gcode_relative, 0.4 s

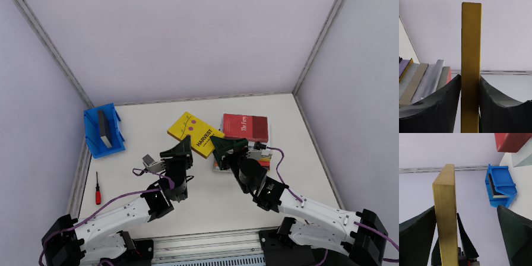R 283 -54 301, 95 29 -8, -7 -7 -100, 73. L 294 45 322, 100 1 -1, 1 0 100, 19. Camera -101 14 976, 54 -2 -84, -7 -100 -2

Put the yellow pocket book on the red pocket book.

T1 G91 G1 X0.7 Y-0.8 Z0.3 A0.4 B-0.1 C0.0 S32.1
T2 G91 G1 X0.6 Y0.1 Z-0.4 A0.0 B0.0 C0.0 S0.0
